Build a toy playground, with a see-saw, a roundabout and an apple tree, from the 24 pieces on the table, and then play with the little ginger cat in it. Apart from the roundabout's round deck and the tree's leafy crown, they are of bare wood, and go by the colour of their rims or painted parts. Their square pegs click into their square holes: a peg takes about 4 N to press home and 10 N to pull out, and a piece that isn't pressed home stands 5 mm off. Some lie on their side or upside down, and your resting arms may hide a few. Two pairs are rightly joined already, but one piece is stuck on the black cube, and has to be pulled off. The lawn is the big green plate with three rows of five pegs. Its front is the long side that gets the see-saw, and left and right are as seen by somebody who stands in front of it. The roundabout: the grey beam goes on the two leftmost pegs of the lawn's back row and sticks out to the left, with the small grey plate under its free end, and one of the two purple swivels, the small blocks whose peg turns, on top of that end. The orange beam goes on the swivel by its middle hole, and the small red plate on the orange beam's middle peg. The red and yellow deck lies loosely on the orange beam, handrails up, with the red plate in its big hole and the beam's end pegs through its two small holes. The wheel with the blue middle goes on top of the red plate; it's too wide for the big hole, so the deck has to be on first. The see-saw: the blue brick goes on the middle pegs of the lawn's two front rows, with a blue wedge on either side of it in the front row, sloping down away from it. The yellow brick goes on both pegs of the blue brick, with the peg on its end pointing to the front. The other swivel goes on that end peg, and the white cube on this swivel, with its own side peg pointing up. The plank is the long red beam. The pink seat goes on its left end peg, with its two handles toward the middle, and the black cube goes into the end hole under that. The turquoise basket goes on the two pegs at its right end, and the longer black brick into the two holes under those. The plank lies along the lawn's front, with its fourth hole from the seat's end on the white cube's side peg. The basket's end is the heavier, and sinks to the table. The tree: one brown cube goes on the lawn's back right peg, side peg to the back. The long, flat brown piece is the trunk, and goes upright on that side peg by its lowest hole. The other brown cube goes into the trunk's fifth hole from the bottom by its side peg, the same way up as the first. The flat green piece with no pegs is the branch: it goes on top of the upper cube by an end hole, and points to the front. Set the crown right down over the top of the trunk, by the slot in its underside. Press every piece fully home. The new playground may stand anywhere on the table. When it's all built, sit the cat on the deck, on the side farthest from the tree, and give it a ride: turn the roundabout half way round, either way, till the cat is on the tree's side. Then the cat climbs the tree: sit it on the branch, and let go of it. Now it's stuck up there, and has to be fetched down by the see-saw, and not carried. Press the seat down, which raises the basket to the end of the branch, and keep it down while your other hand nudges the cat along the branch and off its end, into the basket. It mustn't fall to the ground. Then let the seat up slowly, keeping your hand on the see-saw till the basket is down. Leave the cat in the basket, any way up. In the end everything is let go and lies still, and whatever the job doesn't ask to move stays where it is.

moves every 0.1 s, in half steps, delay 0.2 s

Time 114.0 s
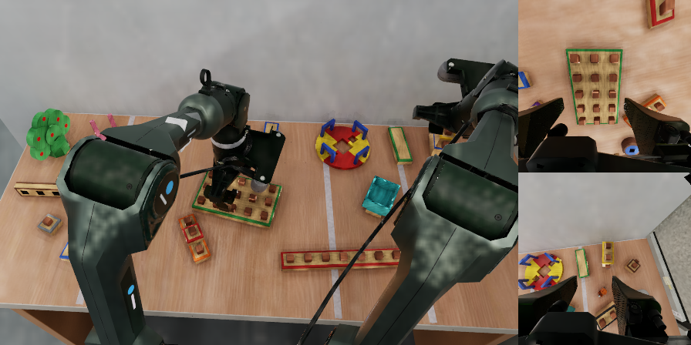C555 R594646382508588547598501481054 L492664362502600500471500404099

R530544540
R524538533504500496500
R517518521504500496500
R511514519506500496500
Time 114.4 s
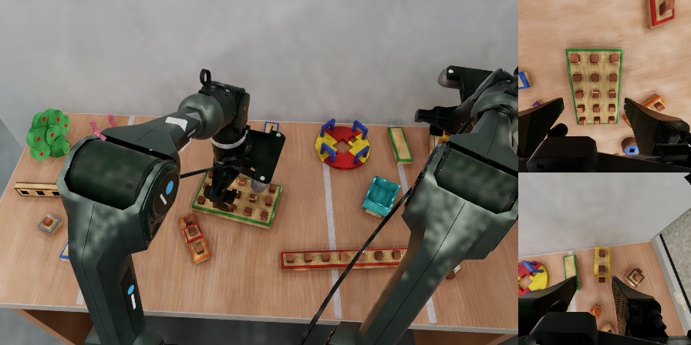C555 R599656388508588547598502481054 L492664362502600500471500404099

R509512518506500496500
R509514518
R505510514
R501510512
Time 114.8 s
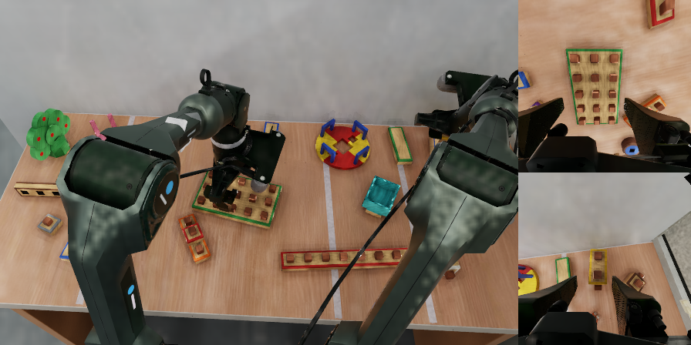C555 R601660390509587548598501480054 L492664362502600500471500404099

R501508512
R501508512
R501510512
R501510510
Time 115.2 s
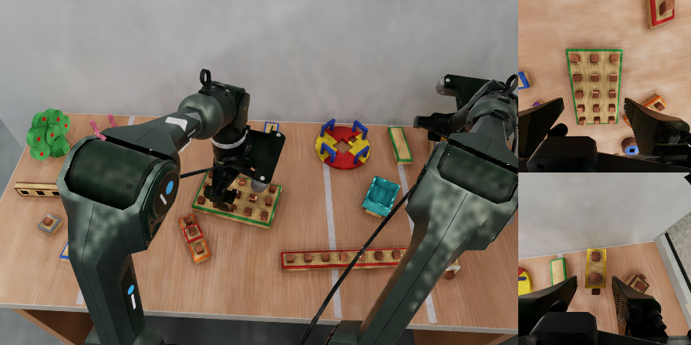C555 R601662391509587548598501480054 L492664362502600500471500404099

R498504508
R498500508
R498498506
R498496504
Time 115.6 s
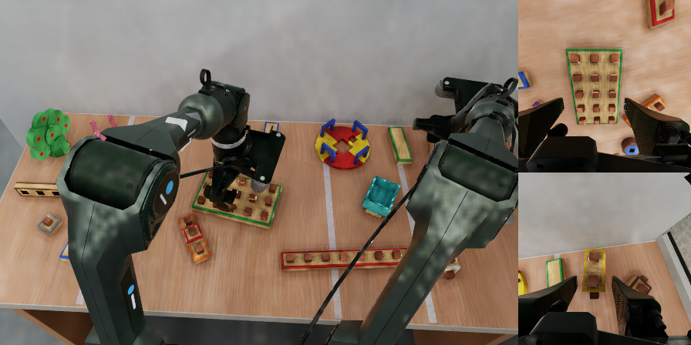C555 R602664392510587548598501479054 L492664362502600500471500404099

R496496504
R498496504
R498496504
R496496502
R496498502
hold
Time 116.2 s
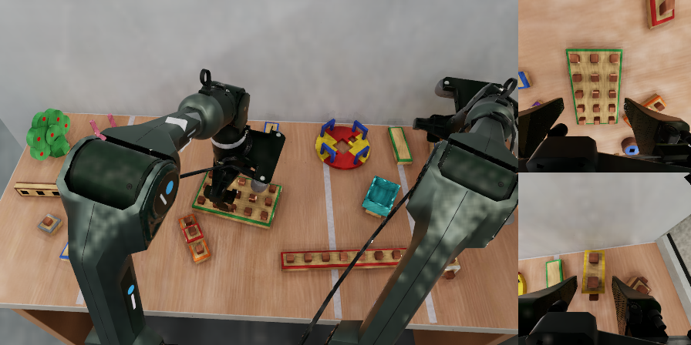C555 R602664392510587549598500480054 L492664362502600500471500404099

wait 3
R502510508
R503518514
R503522516502498500500
R503522518
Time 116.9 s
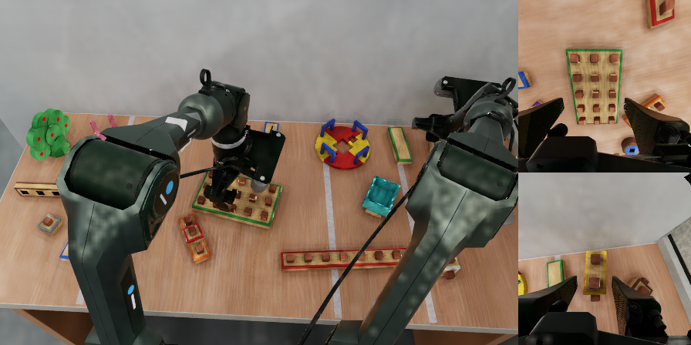C555 R601665393510587549598500480054 L492664362502600500471500404099

R505518518
R505514518
R507514516
R505508512
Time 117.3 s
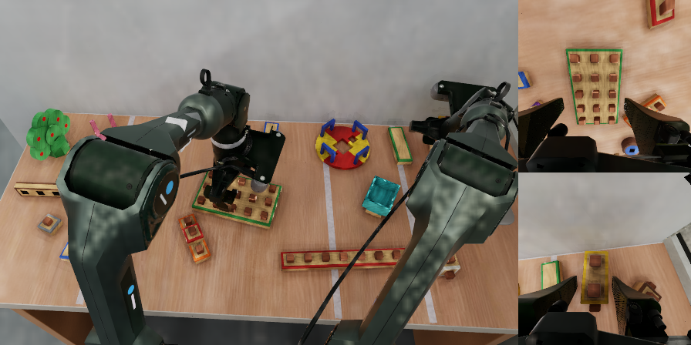C555 R601668395509587549598501481054 L492664362502600500471500404099

R505508512
R505510514
R505508512
R505506510
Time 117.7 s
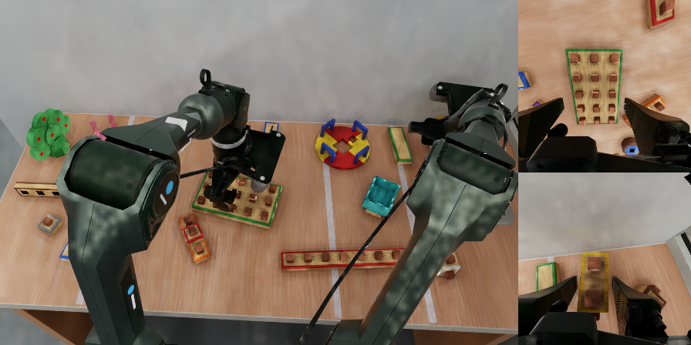C555 R602670396509587549598500481054 L492664362502600500471500404099

R502502506
R502500506502500498460
R502498506502500498460
R502500504500500500460
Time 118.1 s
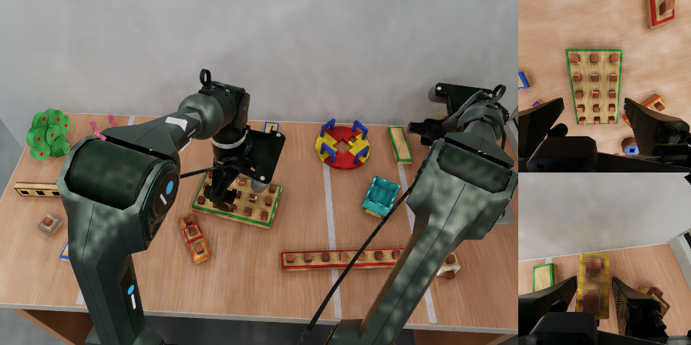C555 R602671396509587549598500481040 L492664362502600500471500404099

R502500502500500500470
R502500502500500500470
R500500500500500500470
hold
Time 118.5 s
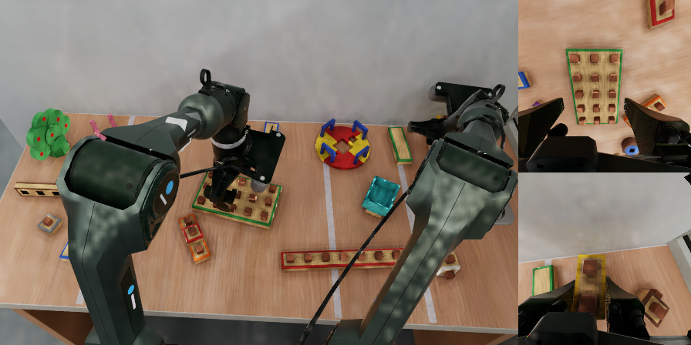C555 R602671397510586550598500481031 L492664362502600500471500404099

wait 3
R500476500 L492482504506496498500
R498450500502500498490 L484464509512494495500
R492426502506500496490 L467456514516488493500
R488404507512500493490 L453458514518486495500
R488410509512500491490 L454472510514486495500
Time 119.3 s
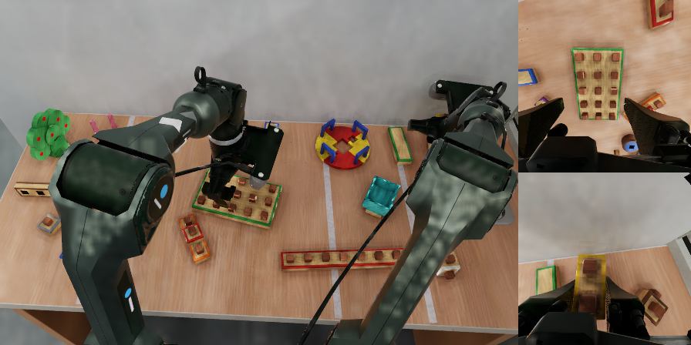C555 R601668397509586550598501481031 L490659363504600505474506404099

R482420507512500491490 L444476511514484497500
R476428505510500493490 L433478514514482497500
R474434503510500495490 L425478514516480497500
R466442500508500498490 L419480512516478499500
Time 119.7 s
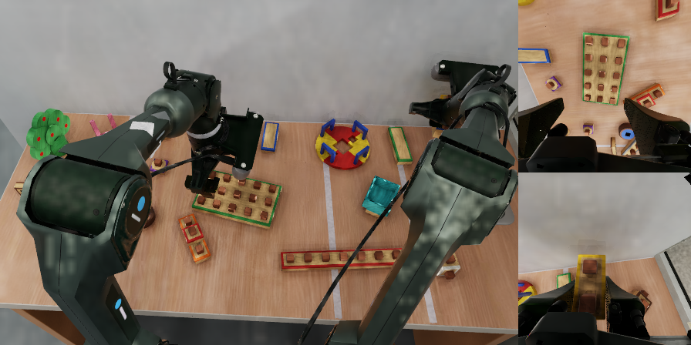C555 R599655399512582556598498481031 L481654365505599513484514402099

R458450498 L416484508516476499500
R454454496504502498490 L414486505514476499500
R444458497502502500490 L412488501514476501500
R438462495502500502490 L412488497514476501500
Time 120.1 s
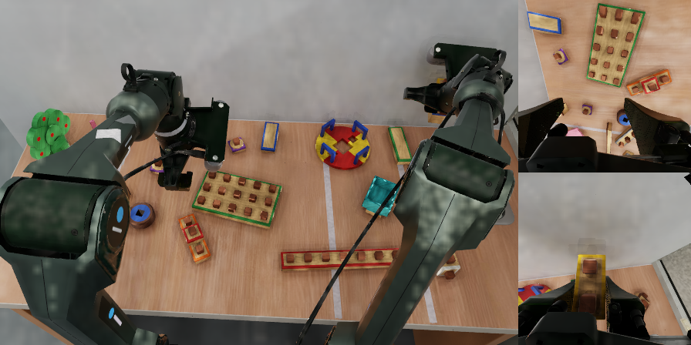C555 R593646401513580559598498481031 L467650366503598522499522402099

R434464497 L414490495514476501500
R428468494502500504490 L413490491514476503500
R425472492 L413490487514476503500
R423474490500502504490 L413490485512474503500
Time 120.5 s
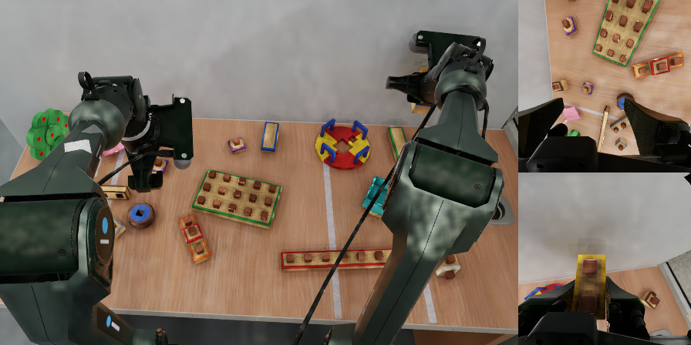C555 R582641402511579560598500482031 L452648365499596529513529405099

R421476490500502504490 L415490478512474505500
R419478486500502504490 L417490474512474505500
R417480484500502506490 L416492472512474505500
R417484480498502506490 L420490470512476507500
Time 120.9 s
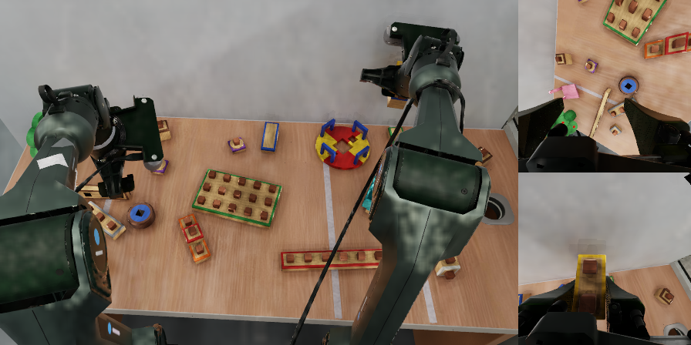C555 R569637401509579561598503481031 L438645361492594534527535410099

R417486476498502506490 L426490468512478507500
R419486474 L432488468512478507500
R418488472500504504490 L444490471510482507500
R418490470500504504490 L457492476508486506500
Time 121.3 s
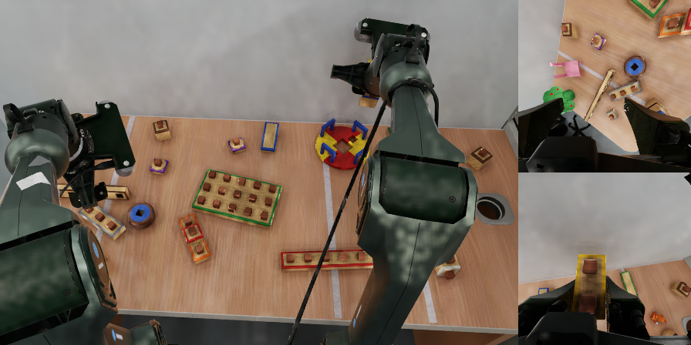C555 R554635399506580560598507481031 L426643356483591538538542417099

R420490468500504504490 L465494480508490506500
R422492466500504504490 L477496487506494504500
R424492462500504504490 L488500495
R426494460500504504490
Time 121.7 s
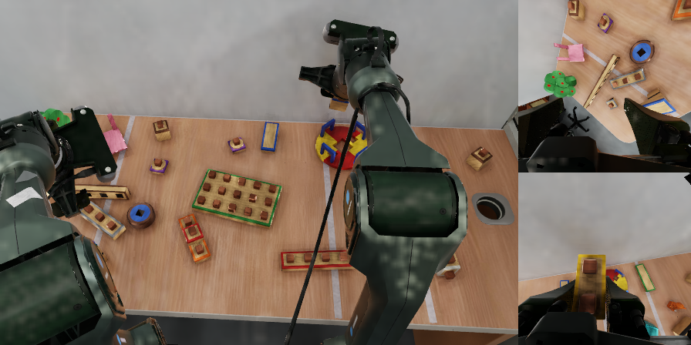C555 R540634395505580560597510479031 L419642352478589540543546422099

R426494456500504504490
R427496454500504504490 L500502502
R429496454500504504490
R431498452500504504490
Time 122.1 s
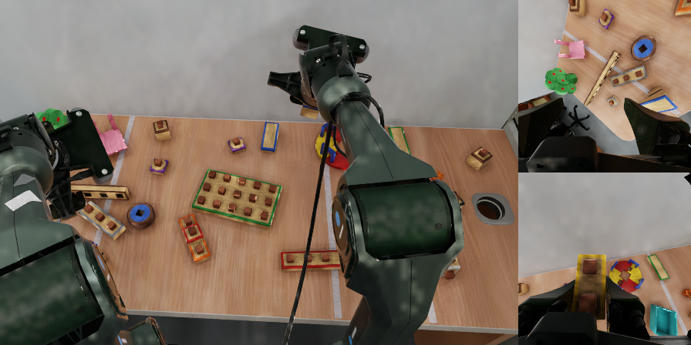C555 R526633389503580560597513478031 L419642352477589541543546422099

R433500447500504504490
R435502445502504504490
R437504443502502504490
R439508443502504504490
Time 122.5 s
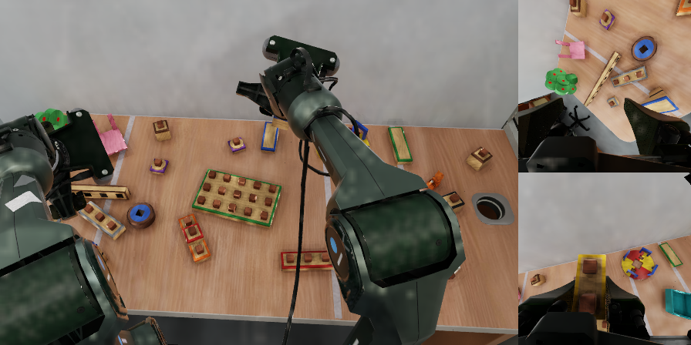C555 R513633381501580560596516477031 L419642352478588541543547423099

R441510441
R445516441502504502490
R449522441
R463520452
